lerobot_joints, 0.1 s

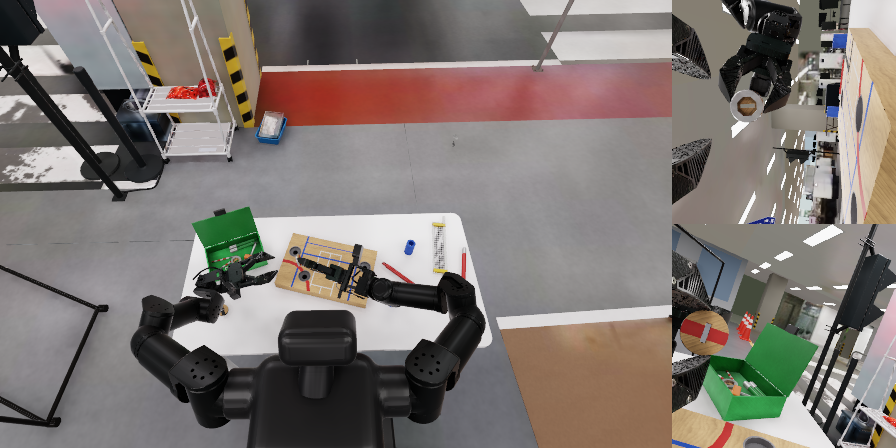R joints -67 -40 104 -98 -133 -10 23, 476 84 185, 41 91 -7, 29 -20 -94, 43. L joints -66 55 -120 -71 -80 56 62, 462 171 197, 27 -96 10, 96 26 -7, 57. Camera -108 -42 1327, 55 -1 -84, -2 -100 -1
{"right_j1.pos": -66.5, "right_j2.pos": -40.5, "right_j3.pos": 104.5, "right_j4.pos": -98.0, "right_j5.pos": -132.7, "right_j6.pos": -9.9, "right_j7.pos": 22.9, "right_grip.pos": 46, "left_j1.pos": -65.9, "left_j2.pos": 55.5, "left_j3.pos": -120.3, "left_j4.pos": -70.9, "left_j5.pos": -80.4, "left_j6.pos": 56.1, "left_j7.pos": 61.8, "left_grip.pos": 60}

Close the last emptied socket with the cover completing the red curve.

{"right_j1.pos": -67.3, "right_j2.pos": -40.7, "right_j3.pos": 105.3, "right_j4.pos": -98.7, "right_j5.pos": -130.6, "right_j6.pos": -10.9, "right_j7.pos": 20.4, "right_grip.pos": 0, "left_j1.pos": -67.8, "left_j2.pos": 60.2, "left_j3.pos": -121.8, "left_j4.pos": -75.5, "left_j5.pos": -82.3, "left_j6.pos": 54.2, "left_j7.pos": 58.4, "left_grip.pos": 61}
